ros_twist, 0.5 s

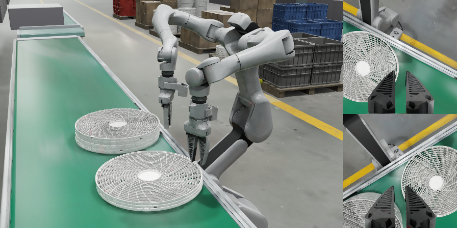R 390 45 186, 1 0 -100, 53 85 1, 38. L 407 440 186, 0 0 -100, -46 89 0, 39. Camera 972 1684 873, -32 -88 -34, -94 34 0

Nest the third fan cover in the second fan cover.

right_twist: {linear: {x: 0.000, y: 0.000, z: -0.004}, angular: {x: 0.00, y: 0.00, z: 0.00}}
right_gripper: {position: 0.040}
left_twist: {linear: {x: 0.001, y: 0.001, z: -0.004}, angular: {x: 0.01, y: 0.00, z: 0.00}}
left_gripper: {position: 0.040}
